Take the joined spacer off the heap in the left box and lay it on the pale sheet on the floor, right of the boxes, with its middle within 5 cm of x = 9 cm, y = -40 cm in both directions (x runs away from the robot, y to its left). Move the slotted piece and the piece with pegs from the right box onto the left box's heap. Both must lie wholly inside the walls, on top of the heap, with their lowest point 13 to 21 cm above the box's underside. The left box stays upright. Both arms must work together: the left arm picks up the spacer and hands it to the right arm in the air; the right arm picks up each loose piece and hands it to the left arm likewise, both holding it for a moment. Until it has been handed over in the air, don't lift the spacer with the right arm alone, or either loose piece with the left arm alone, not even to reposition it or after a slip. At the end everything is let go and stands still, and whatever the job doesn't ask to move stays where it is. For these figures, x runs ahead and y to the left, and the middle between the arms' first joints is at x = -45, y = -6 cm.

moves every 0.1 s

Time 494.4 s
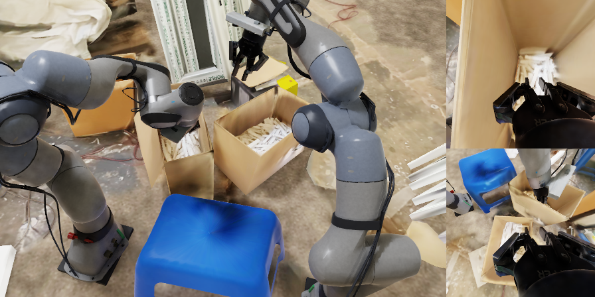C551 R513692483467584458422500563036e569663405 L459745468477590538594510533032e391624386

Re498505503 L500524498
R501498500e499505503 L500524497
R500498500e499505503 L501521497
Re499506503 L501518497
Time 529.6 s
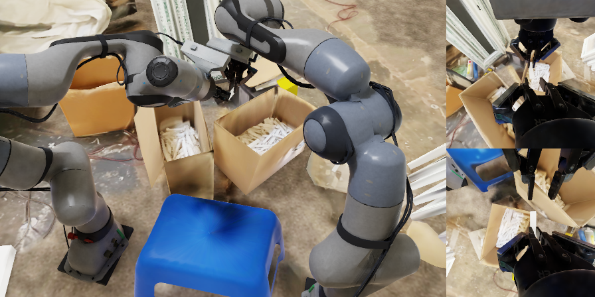C551 R509700477489598481414500551014e569640383 L499689463536572560586500449036e366631383

R497500500 L506503504
R498502501 L503502504
R499502501 L499500503
L497499501
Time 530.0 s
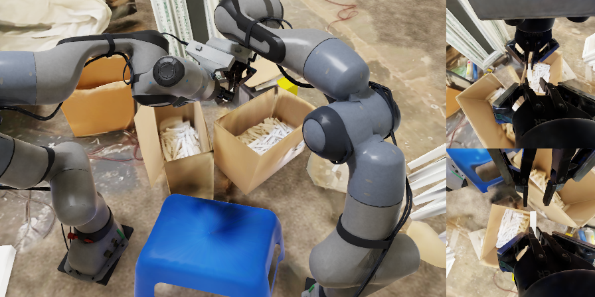C551 R508700477489597480414500551014e569640383 L501691464535572560586501449036e369629383

L496498499
L497498498
L497498497
L497498497
L497499497
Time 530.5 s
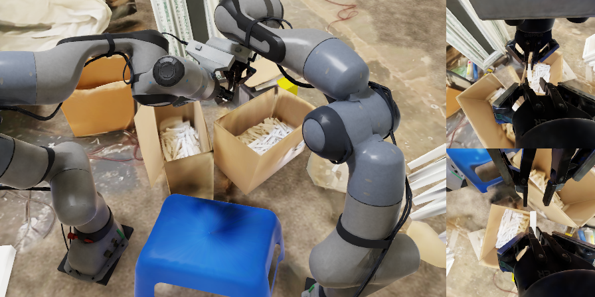C551 R508700477488597480414500551014e569640384 L501690464535572560586501449036e370629383

L497499498
L497499498
L497500498
L497501498
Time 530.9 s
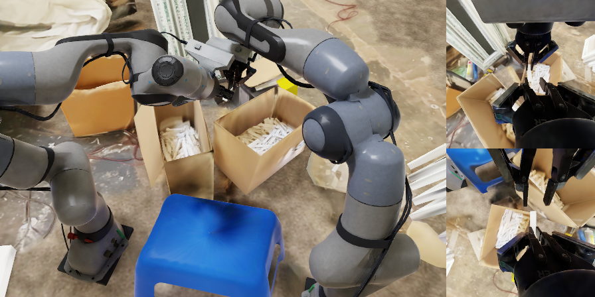C551 R508700477488597480414500551014e569640384 L501689464535571560586500449036e369630383

L497502498
L497503498
L498503498
L499502499
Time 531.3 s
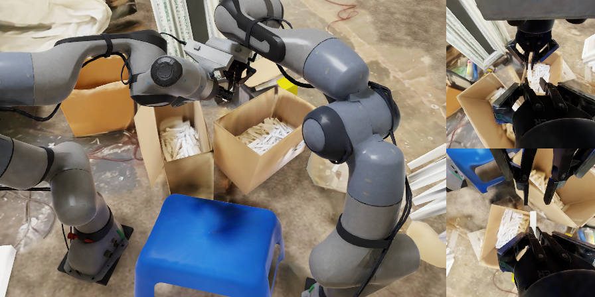C551 R508700477488597480414500551014e569640384 L501690464535572560586500449036e369630382

hold
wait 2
L503507506
L505515511
L508523517
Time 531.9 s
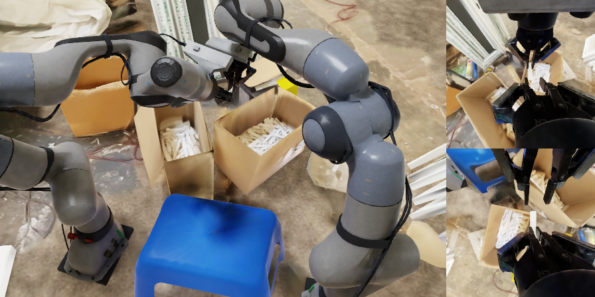C551 R508700477488597480414500551014e569640384 L500692464535572560586500450036e369630382

L512528522
L515529525
L516527524502501501500
L515519519
